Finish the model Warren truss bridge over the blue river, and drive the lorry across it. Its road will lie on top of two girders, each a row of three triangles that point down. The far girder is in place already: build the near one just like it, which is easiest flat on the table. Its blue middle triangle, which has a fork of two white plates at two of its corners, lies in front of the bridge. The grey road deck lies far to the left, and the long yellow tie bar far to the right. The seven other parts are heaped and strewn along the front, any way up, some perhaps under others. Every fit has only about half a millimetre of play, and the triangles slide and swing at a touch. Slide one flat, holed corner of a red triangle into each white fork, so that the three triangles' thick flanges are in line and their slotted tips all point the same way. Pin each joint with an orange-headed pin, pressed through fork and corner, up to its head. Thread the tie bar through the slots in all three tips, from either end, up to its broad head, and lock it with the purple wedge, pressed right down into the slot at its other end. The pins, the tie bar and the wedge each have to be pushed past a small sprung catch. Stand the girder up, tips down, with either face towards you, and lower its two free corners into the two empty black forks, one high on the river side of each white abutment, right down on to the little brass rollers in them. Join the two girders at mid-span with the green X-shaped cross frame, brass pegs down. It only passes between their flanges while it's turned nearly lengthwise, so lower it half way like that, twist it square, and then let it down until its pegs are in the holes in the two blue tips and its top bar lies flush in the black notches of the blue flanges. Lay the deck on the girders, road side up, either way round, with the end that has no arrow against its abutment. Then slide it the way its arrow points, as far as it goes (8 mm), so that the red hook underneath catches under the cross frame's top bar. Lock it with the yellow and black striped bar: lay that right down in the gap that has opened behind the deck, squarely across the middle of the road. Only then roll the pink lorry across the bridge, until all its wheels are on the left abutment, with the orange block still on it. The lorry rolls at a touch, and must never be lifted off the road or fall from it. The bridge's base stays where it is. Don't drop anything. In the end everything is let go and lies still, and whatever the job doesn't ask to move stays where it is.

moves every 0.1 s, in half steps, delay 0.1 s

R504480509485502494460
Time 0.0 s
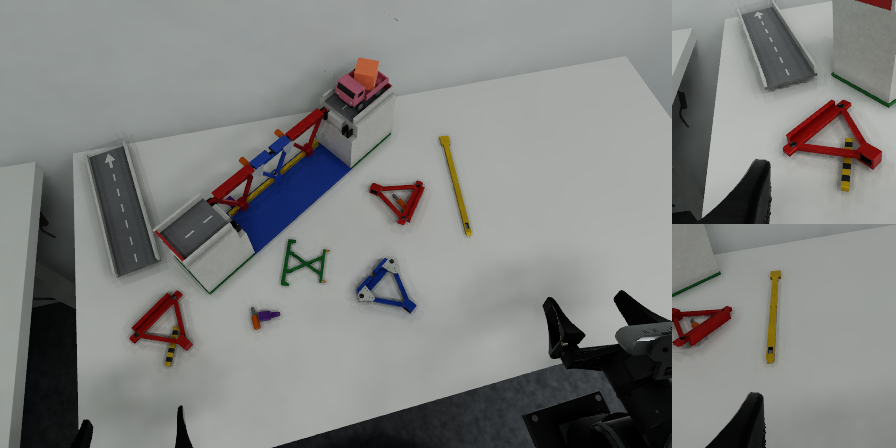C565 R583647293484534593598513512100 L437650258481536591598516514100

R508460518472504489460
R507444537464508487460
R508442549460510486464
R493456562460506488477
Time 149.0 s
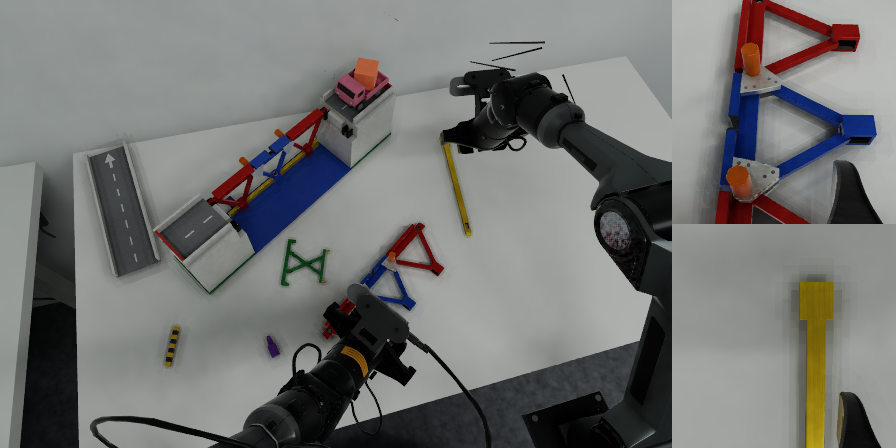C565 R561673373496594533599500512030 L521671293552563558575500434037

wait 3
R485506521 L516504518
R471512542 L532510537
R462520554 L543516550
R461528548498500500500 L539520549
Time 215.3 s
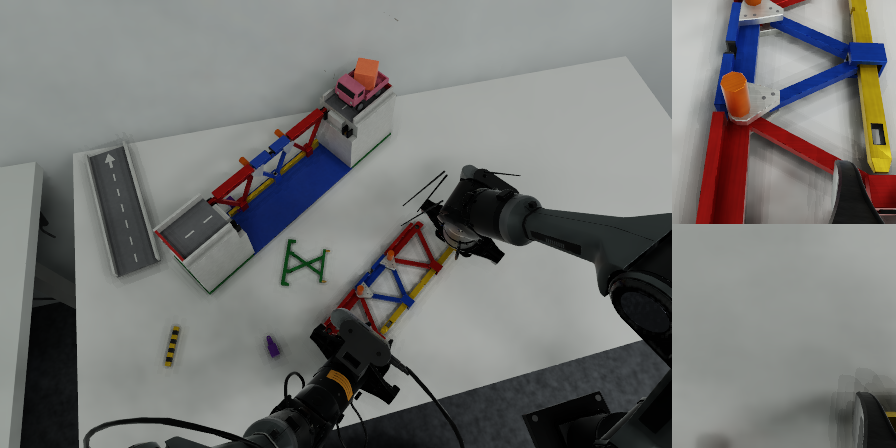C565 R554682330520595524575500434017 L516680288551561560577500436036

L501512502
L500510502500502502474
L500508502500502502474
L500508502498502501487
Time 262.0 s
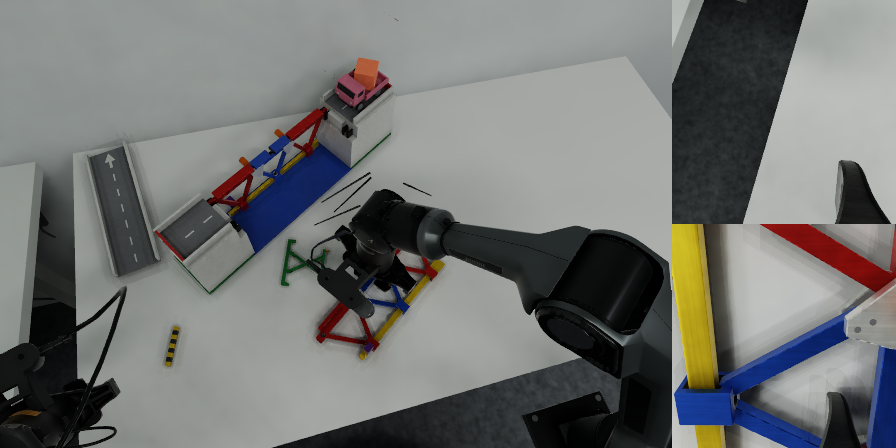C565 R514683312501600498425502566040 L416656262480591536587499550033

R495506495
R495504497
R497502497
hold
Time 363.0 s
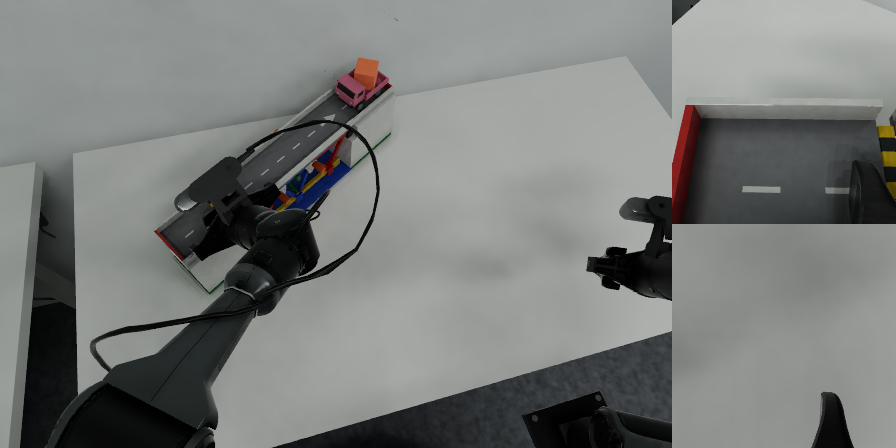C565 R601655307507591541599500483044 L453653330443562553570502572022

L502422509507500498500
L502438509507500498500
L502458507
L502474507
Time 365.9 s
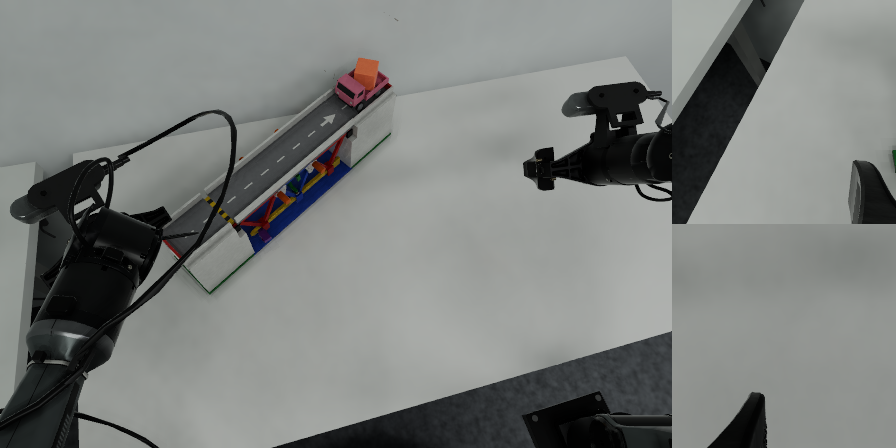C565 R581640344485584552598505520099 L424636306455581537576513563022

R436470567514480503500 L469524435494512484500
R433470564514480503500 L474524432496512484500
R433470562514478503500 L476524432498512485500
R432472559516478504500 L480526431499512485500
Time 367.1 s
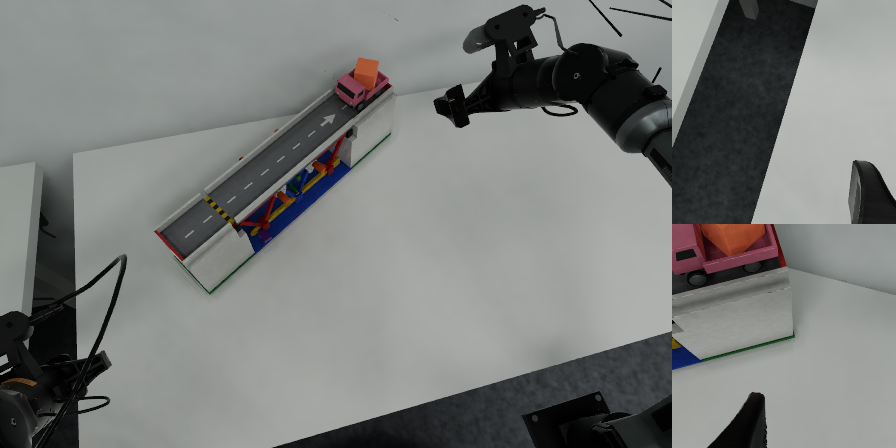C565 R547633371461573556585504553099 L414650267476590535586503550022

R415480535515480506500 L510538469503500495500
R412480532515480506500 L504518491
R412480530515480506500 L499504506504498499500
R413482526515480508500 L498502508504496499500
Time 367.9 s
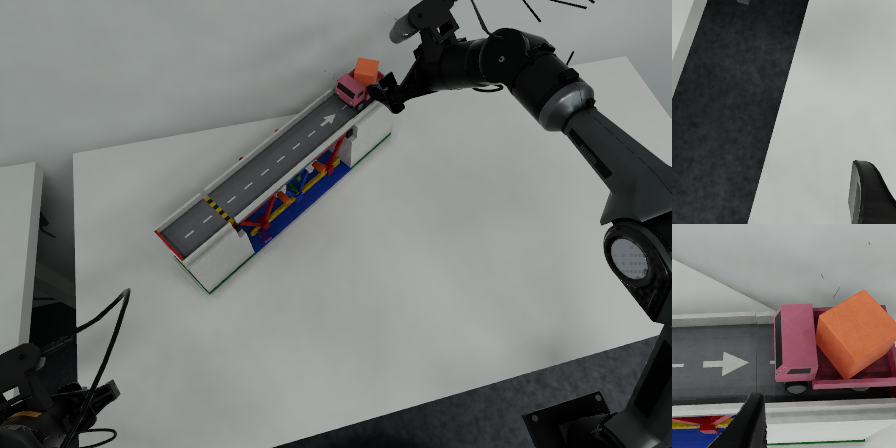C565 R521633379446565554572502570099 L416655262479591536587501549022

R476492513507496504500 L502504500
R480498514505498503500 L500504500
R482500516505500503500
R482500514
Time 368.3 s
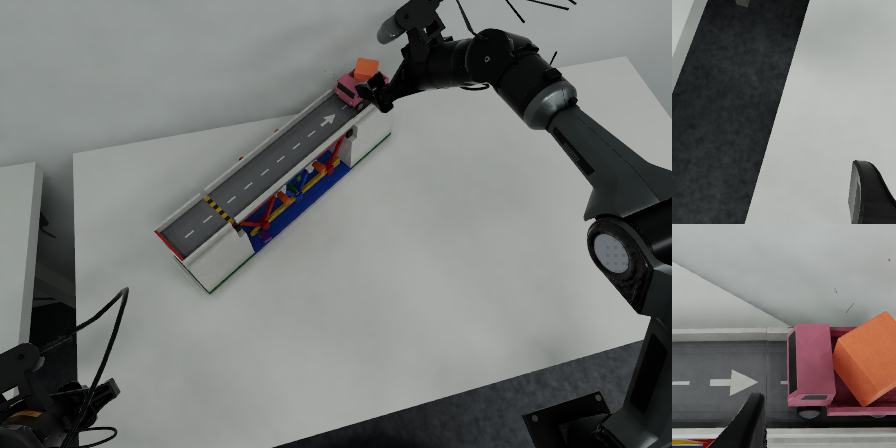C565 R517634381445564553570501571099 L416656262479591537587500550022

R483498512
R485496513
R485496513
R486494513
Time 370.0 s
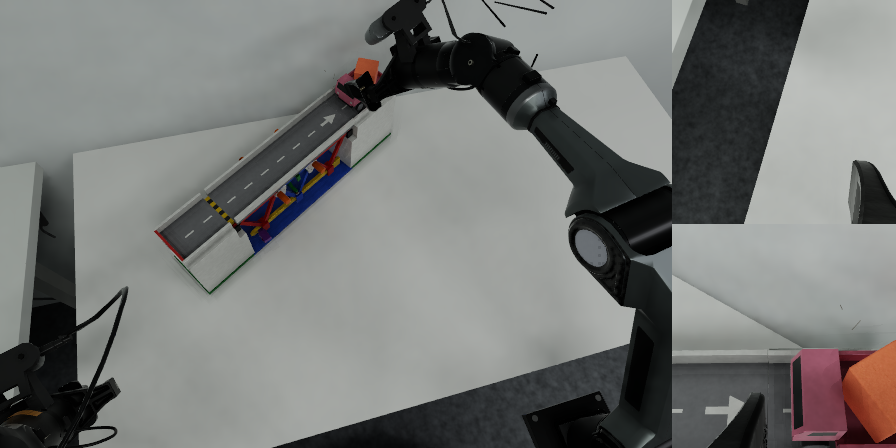C565 R514636384444562555570501571099 L416656262479591536587500550022

R491506510
R481512520500498500500
R475522525
R472532522495498497500
R479540511495498497500
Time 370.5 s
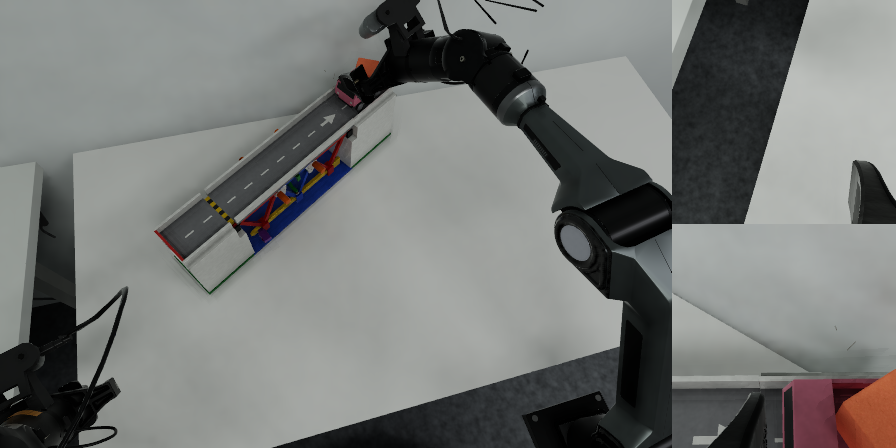C565 R510637389443560556570500571099 L416656262479591536587500550022

R487544503495498497500
R494544499
R498544500
R498546500
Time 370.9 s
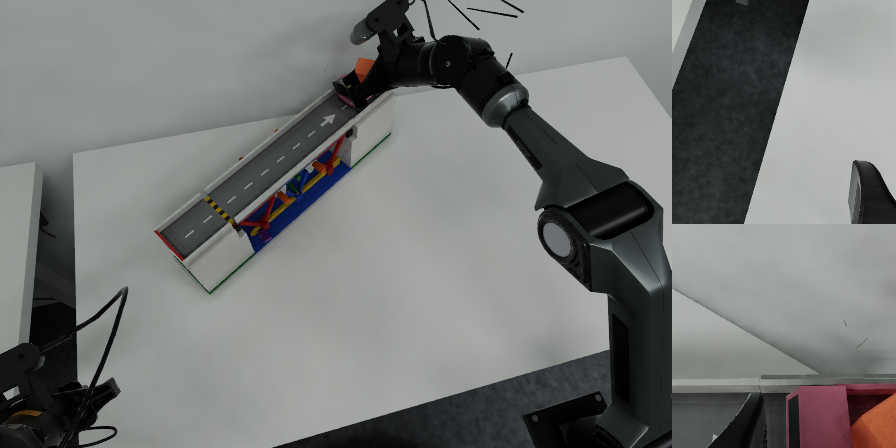C565 R509642389444562555570500571099 L416656262479591536587500550022

R498548500
R498536500498498500484
R499524498498498500484
R499514498498498501492
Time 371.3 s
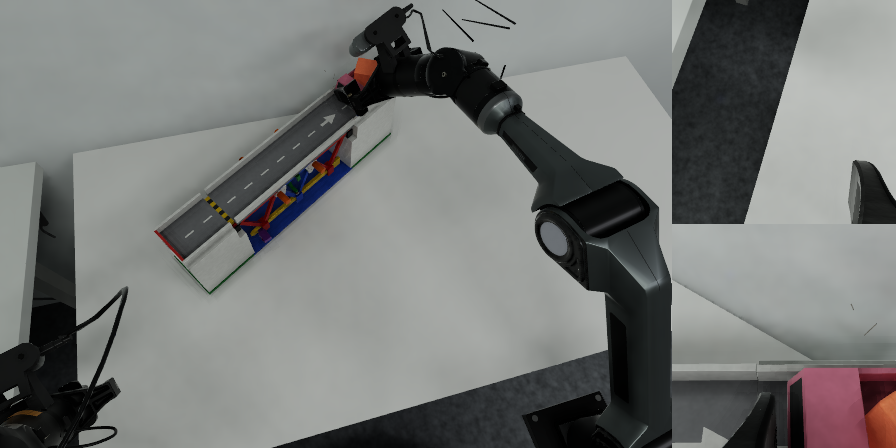C565 R509647390444562555570500572088 L416656262479591536587500550022

R500510498
R500510498
R500512498
R500510498
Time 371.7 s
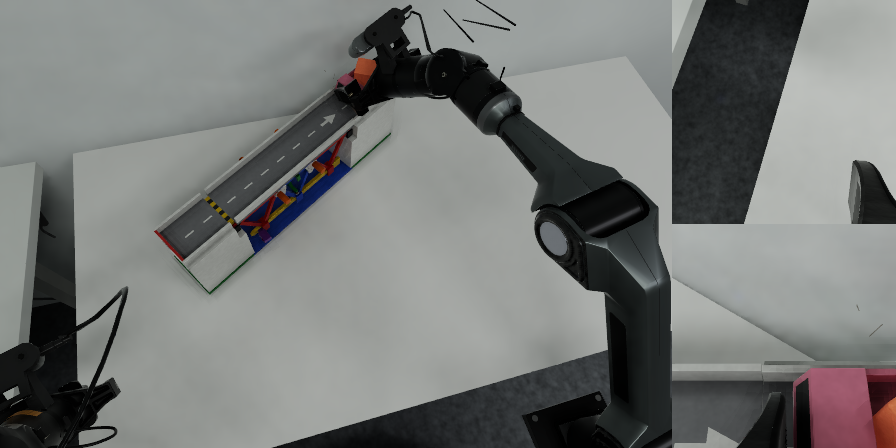C565 R508647389443561554569501572084 L416656262479591536587500550022

R502508499
R497504495
R492500492
R485498484
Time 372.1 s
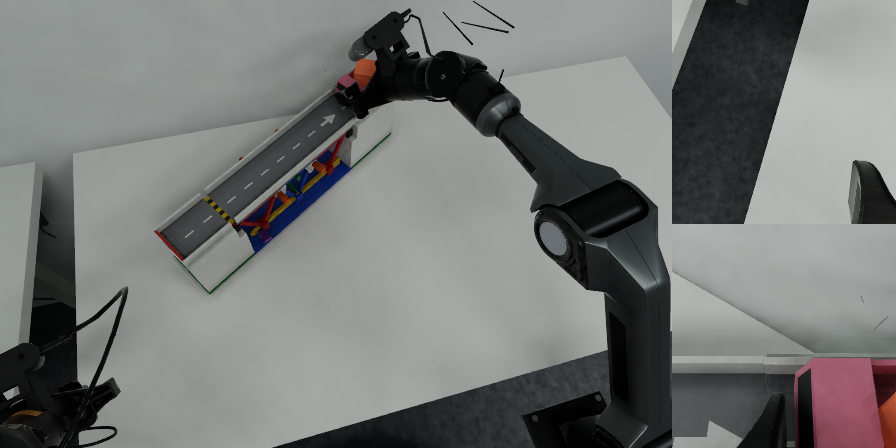C565 R508649389443562554569501572084 L416656262479591536587500550022

R478496480
R473492475
R472488472
R472486472
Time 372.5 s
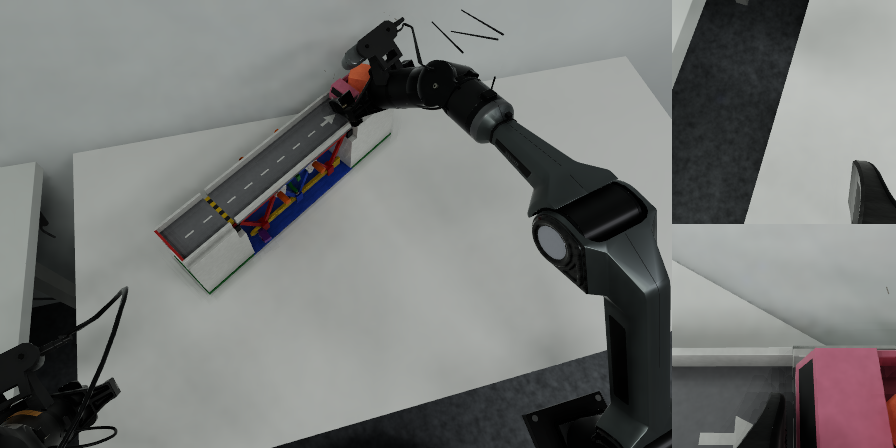C565 R505651386443563553569502572084 L416656262479591536587500550022

R470486470
R470486470
R469486468
R468486470
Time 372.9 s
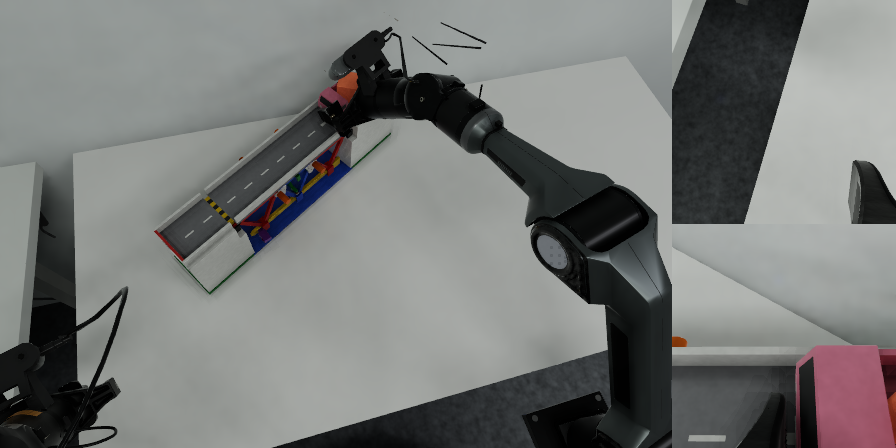C565 R501651381443563553569501572084 L416656262479591536587500550022

R468486470
R465486465
R464486462
R461486459
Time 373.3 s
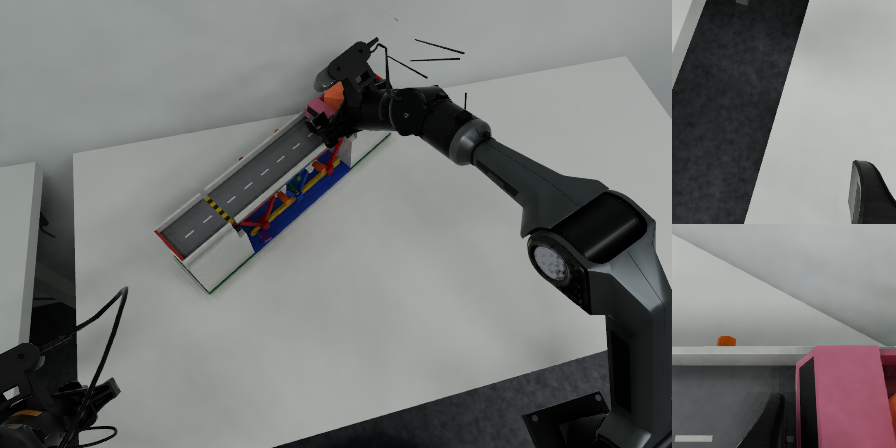C565 R495651375443563553569501572084 L416656262479591536587500550022

R459486459
R457484456
R455484456
R452484451
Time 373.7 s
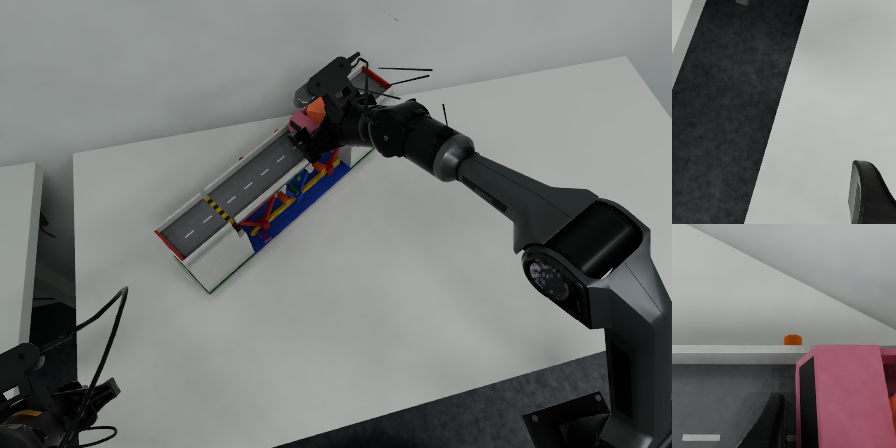C565 R488651368444563553569501572084 L416656262479591536587500550022

R448484450
R447484448
R447484446
R447484446
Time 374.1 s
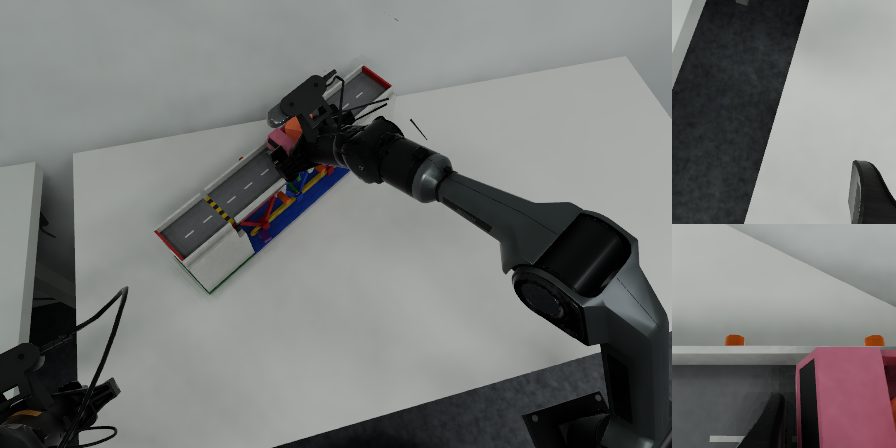C565 R480651360444564553569500572084 L416656262479591536587500550022

R449484448
R449484448
R448486450
R452488453500502502500
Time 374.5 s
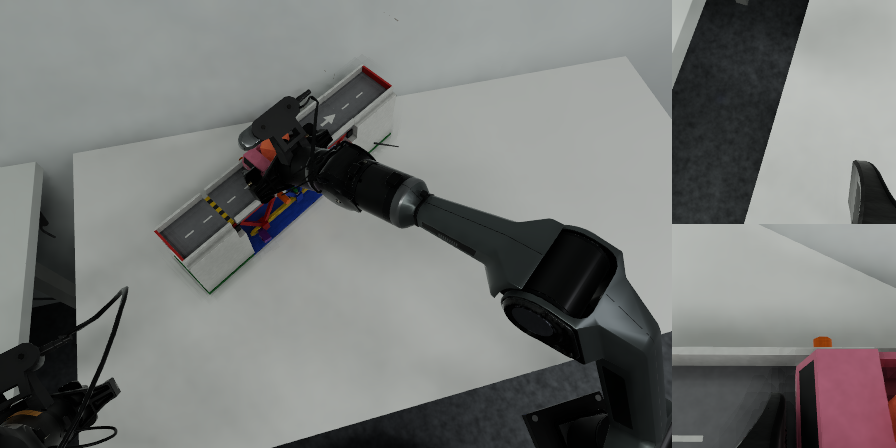C565 R471650351443563554569500572084 L416656262479591536587500550022

R457492456
R462494462
R465494465
R467494465
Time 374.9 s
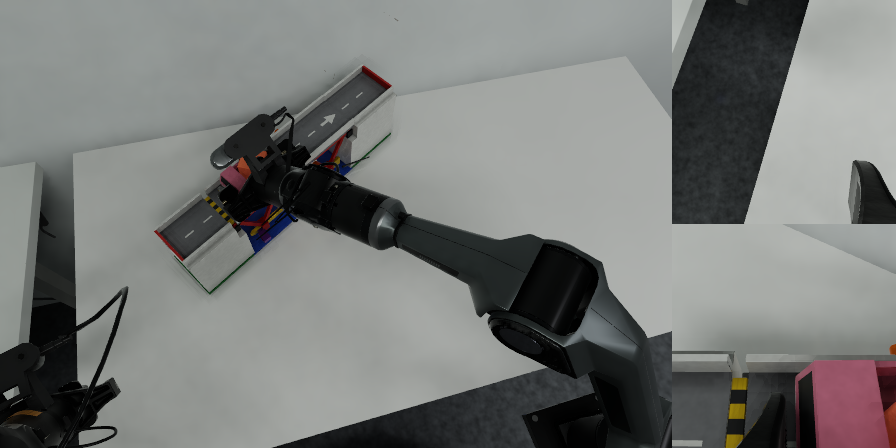C565 R463649342443562554569501572084 L416656262479591536587500550022

R467494465
R470494470
R472492472
R475492475
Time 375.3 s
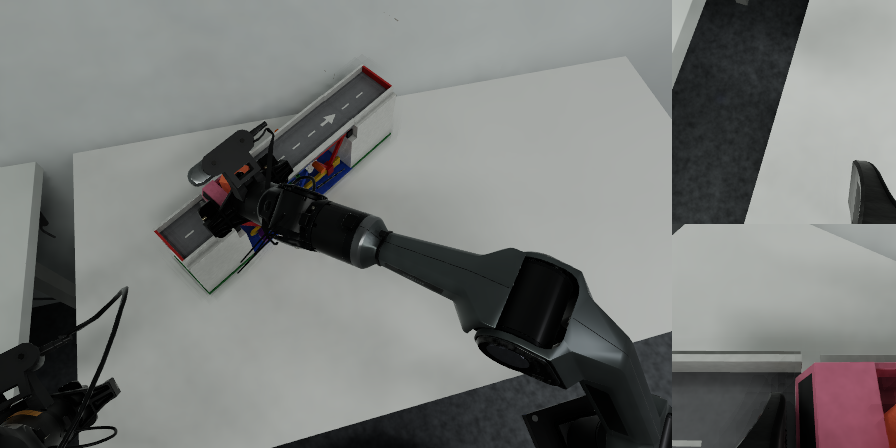C565 R457649337443562553569501572084 L416656262479591536587500550022

R475492475
R476492473
R477492476
R479492476
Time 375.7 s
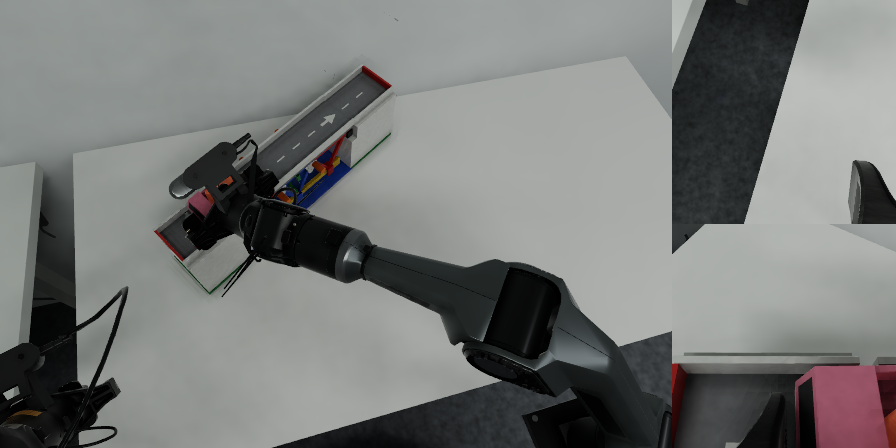C565 R453649333443562553569501572084 L416656262479591536587500550022

R481492479
R483490484
R485490486
R488492489
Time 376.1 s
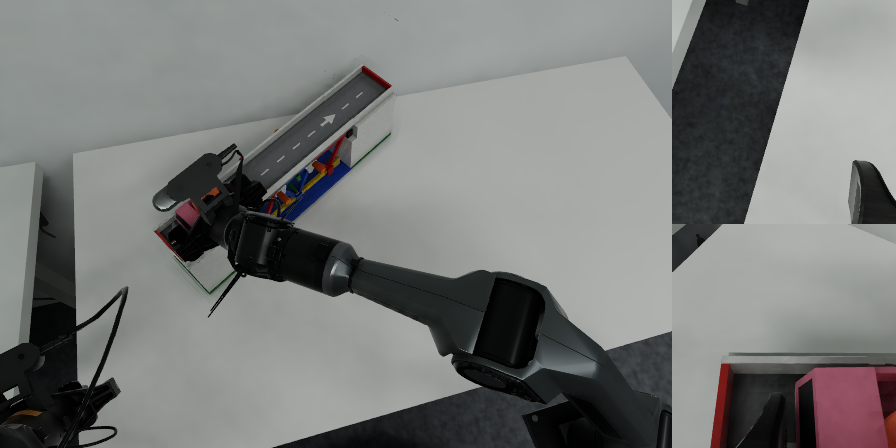C565 R449649329443562553569501573084 L416656262479591536587500550022

R490492489
R492492490
R492492490
R492492492
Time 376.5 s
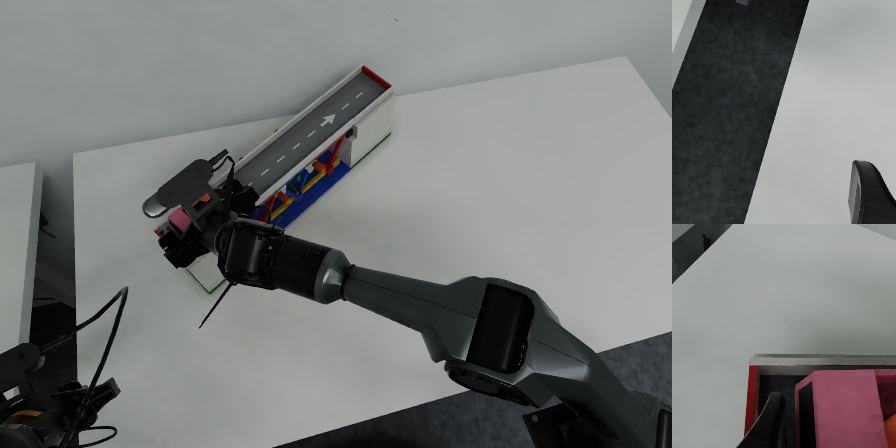C565 R447649326443562553569501572084 L416656262479591536587500550022

R497492495
R500492500
R503492503
R503492503
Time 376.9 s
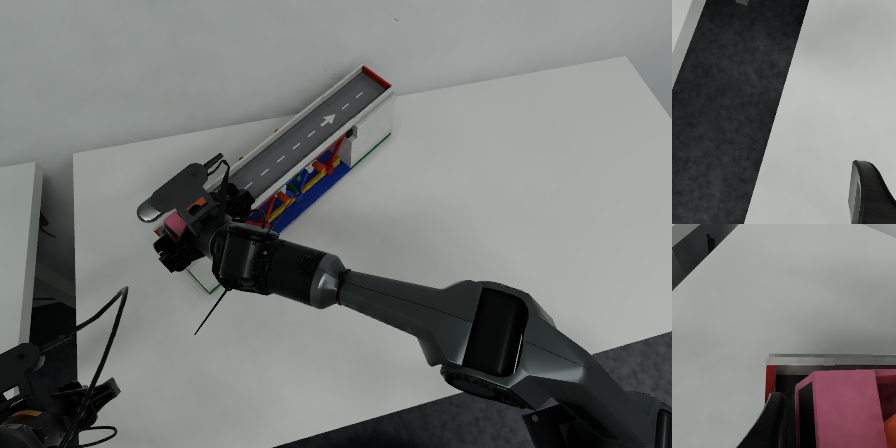C565 R445649325443562553569501573084 L416656262479591536587500550022

R503492503
R503492503
R503494503
R502496500
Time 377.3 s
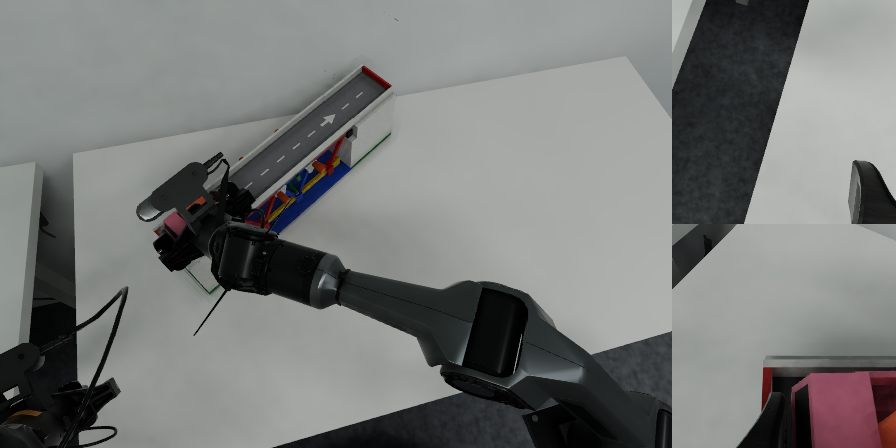C565 R446648326444562554569500572084 L416656262479591536587500550022

hold
hold
hold
hold
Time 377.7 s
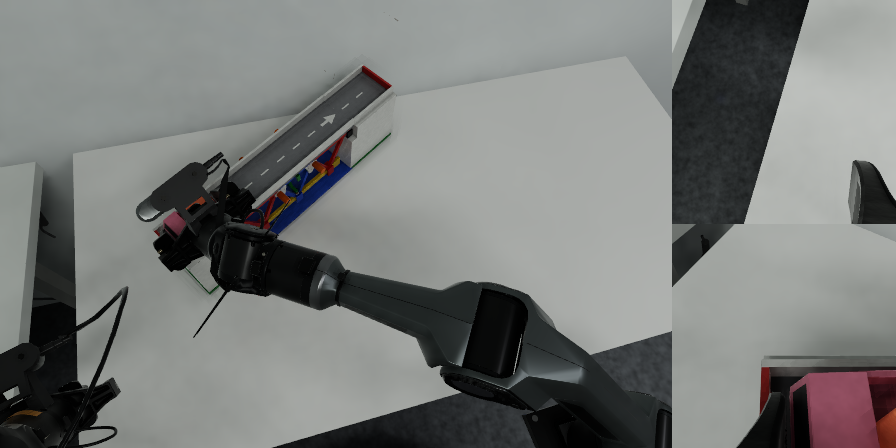C565 R446648326444562555570500572084 L416656262479591536587500550022

hold
R500498502500500502513
R500498500500500502513
R500498500500500502507
hold
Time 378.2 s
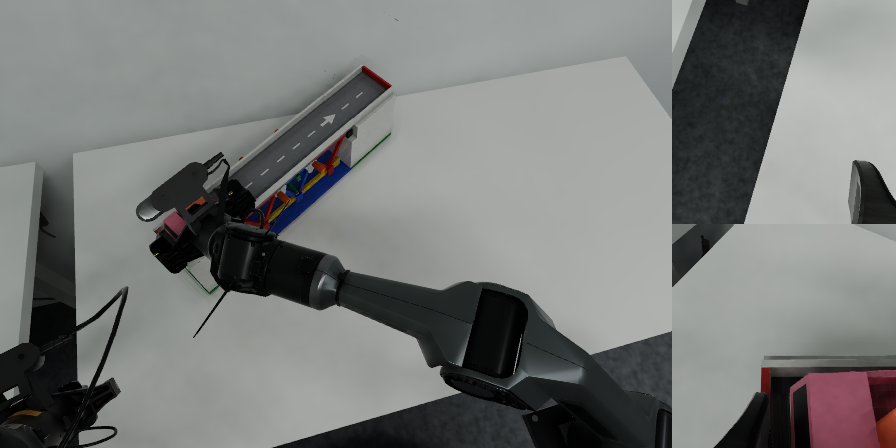C565 R446648326444562555570500571096 L416656262479591536587500550022

hold
hold
R505484497
R508470492
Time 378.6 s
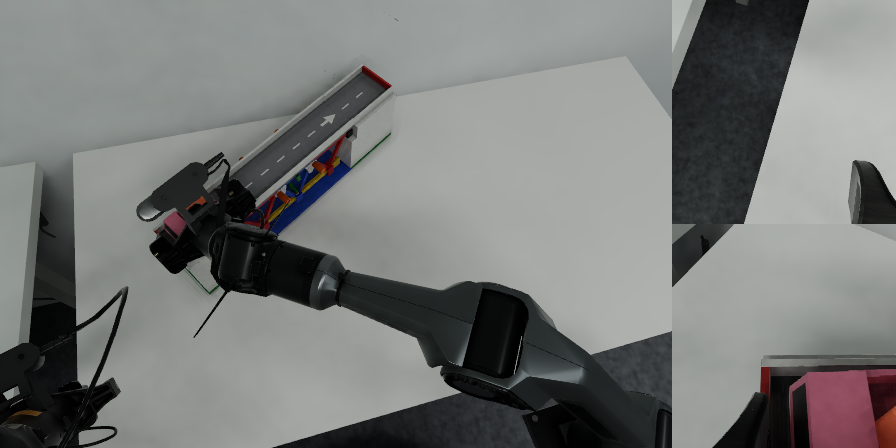C565 R446648325444563555570500571096 L416656262479591536587500550022

R511460488
R512458486
R514462485
R516466483
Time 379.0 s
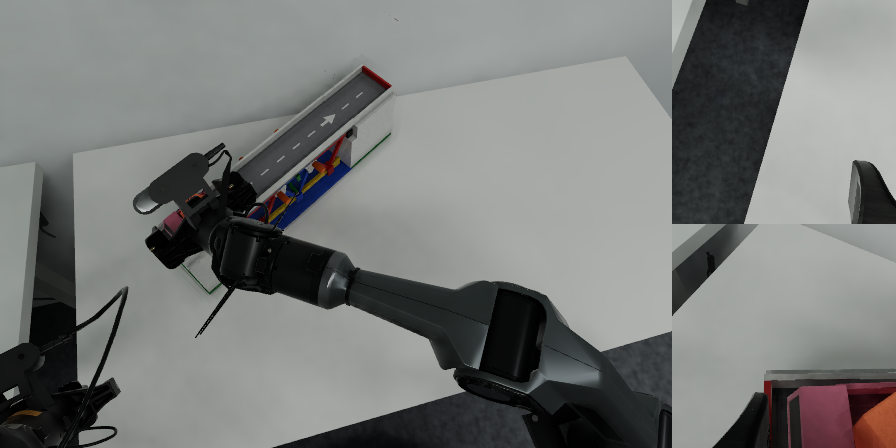C565 R447641325443560555570501571096 L416656262479591536587500550022

R521468481
R528468478
R545474466
R562480458
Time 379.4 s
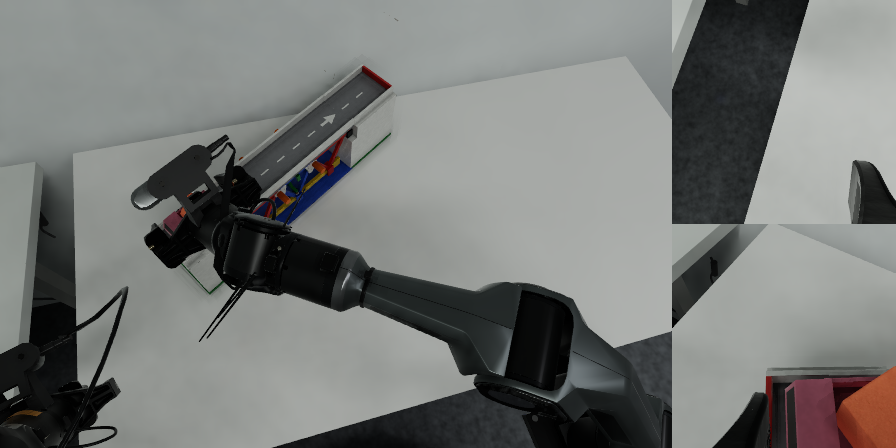C565 R451634322443561555570501571096 L416656262479591536587500550022

R550486465
R548484464
R555482460
R545486466
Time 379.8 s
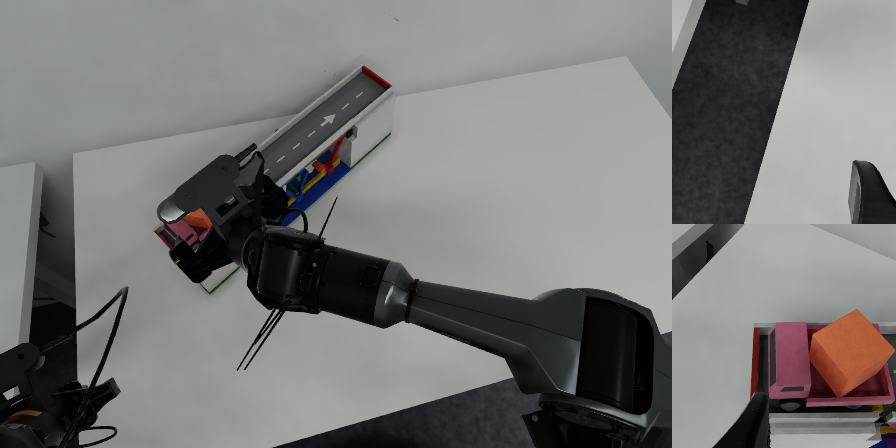C565 R461631316444562555570500571096 L416656262479591536587500550022

R545484466
R545484466
R547486466
R528490478
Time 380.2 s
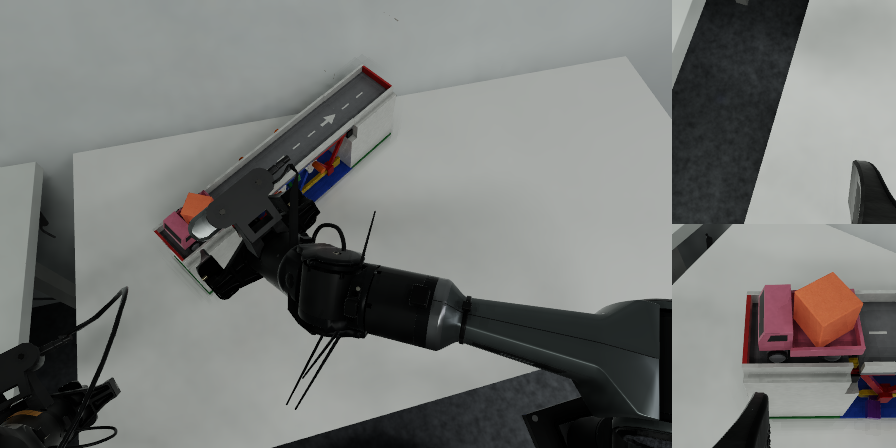C565 R471627310444562555570500571096 L416656262479591536587500550022

R523494483
R521496482
R523496483
R518496484
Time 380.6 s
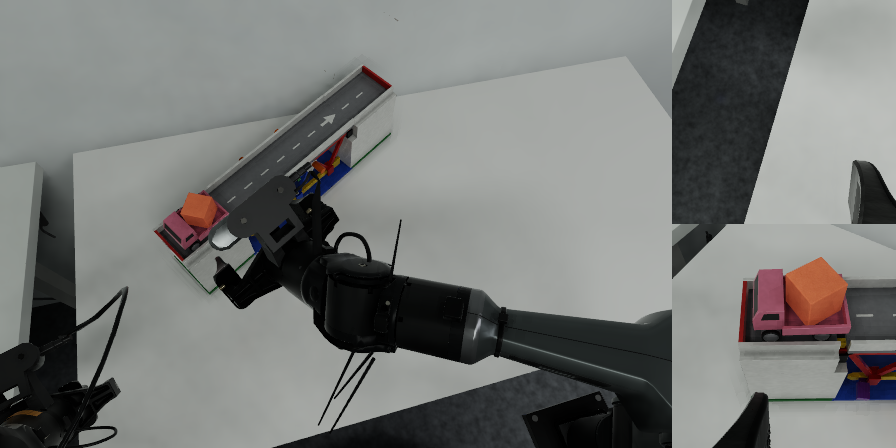C565 R475626307444562555570500571096 L416656262479591536587500550022

R516498485
R514498487
R513498489
R513498489500500498500
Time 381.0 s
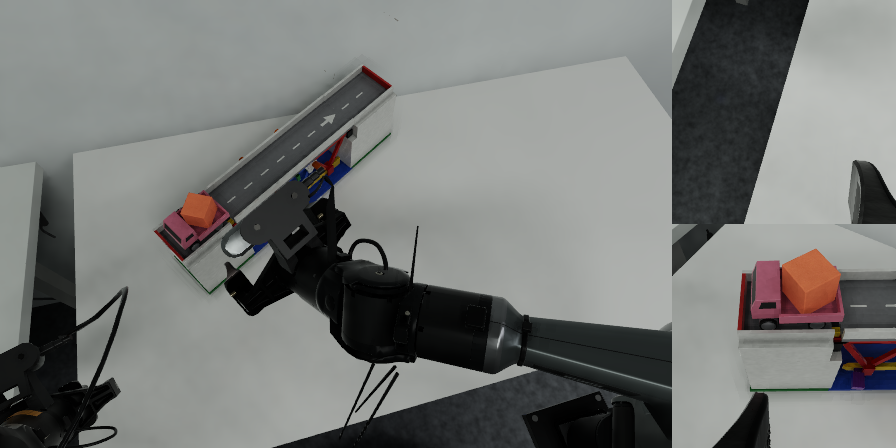C565 R478625305444561555570501571096 L416656262479591536587500550022

R511500490
R508502494
R507506498
R504506499
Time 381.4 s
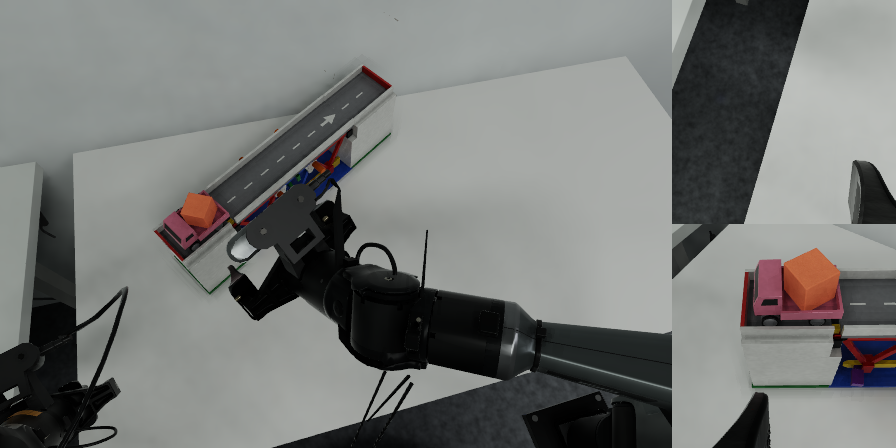C565 R479624304443561555570501572096 L416656262479591536587500550022

R504506499
R504506499
R504506499
R502506499
R502504499
hold
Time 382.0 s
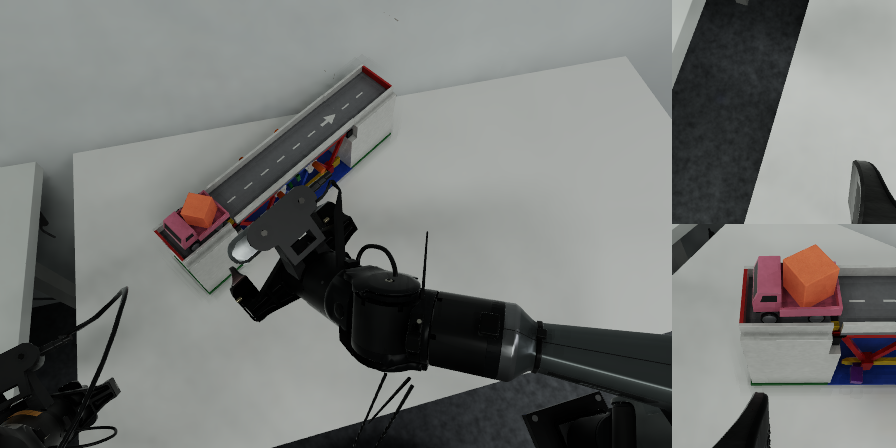C565 R479624304443561555570500571096 L416656262479591536587500550022

hold
hold
hold
hold
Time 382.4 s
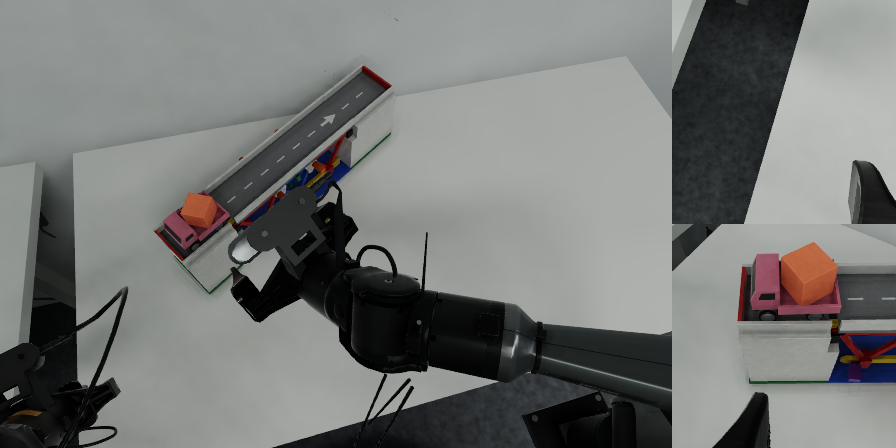C565 R480624304444562555570500571096 L416656262479591536587500550022

hold
hold
hold
hold
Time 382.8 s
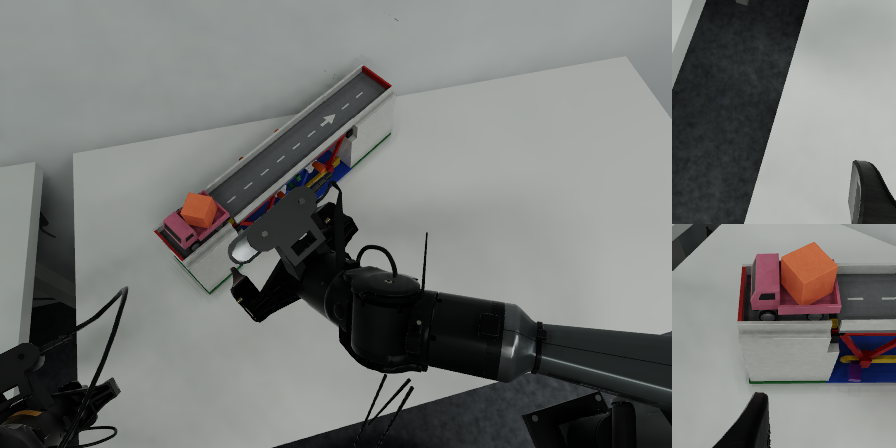C565 R480624304444562555570500571096 L416656262479591536587500550022

hold
hold
hold
hold
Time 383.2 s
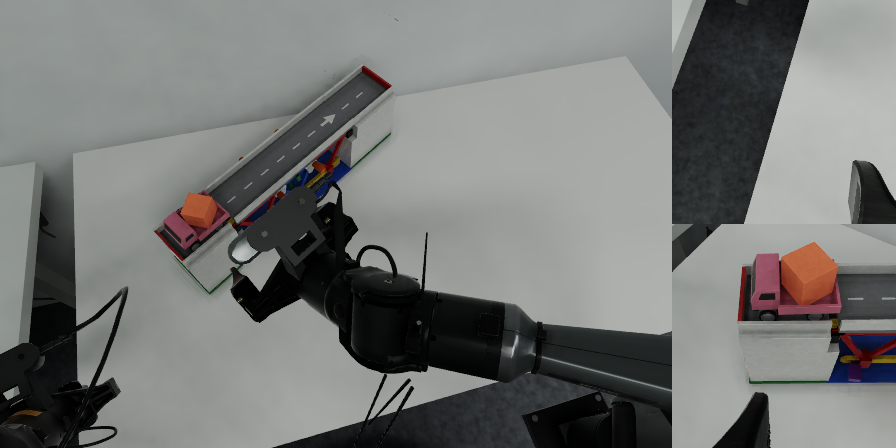C565 R480624304444562555570500571096 L416656262479591536587500550022

hold
hold
hold
hold
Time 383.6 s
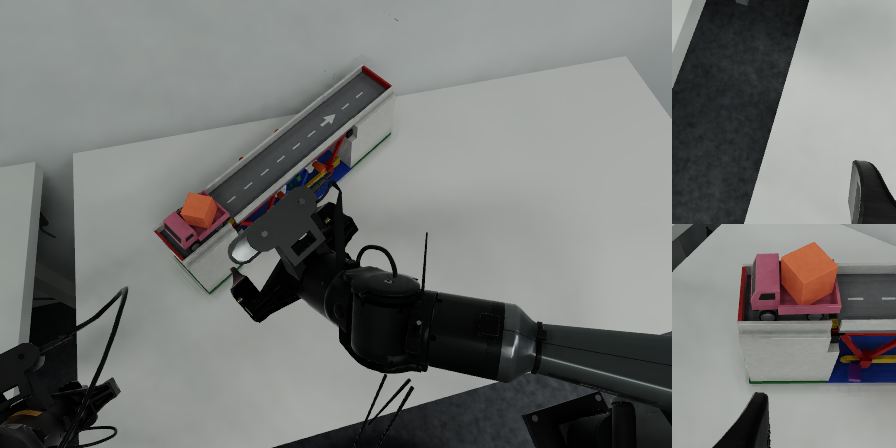C565 R480624304444562555570500571096 L416656262479591536587500550022

done
